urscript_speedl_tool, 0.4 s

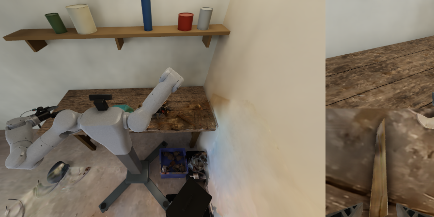R -64 909 687, 0 100 -1, 94 0 34, 25. L -845 726 637, 46 26 85, 88 -3 -47, 83. Camera 942, -1 76 65, 100 2 0

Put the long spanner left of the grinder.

speedl(in_tool([0.005, 0.006, -0.125, 0.18, -0.01, -1.13]), a=5) # right
rq_move(176) # right
speedl(in_tool([0.000, 0.000, 0.000, 0.00, 0.00, 0.00]), a=5) # left
rq_move(0) # left
